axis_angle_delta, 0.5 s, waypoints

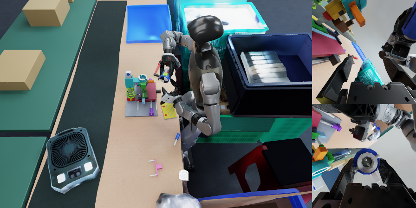R 173 -5 220, 14 88 -46, -75 39 53, 46. L 163 -41 122, 42 -88 22, -54 -5 84, 69. Camera 260 737 948, -3 -61 -79, -100 5 0

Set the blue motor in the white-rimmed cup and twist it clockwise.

right position: 0.0 -0.2 -1.4; rotation: -0.64 -0.77 -0.01 3.4; gripper: 0.1
left rotation: -0.55 -0.60 -0.58 0.1; gripper: 7.0
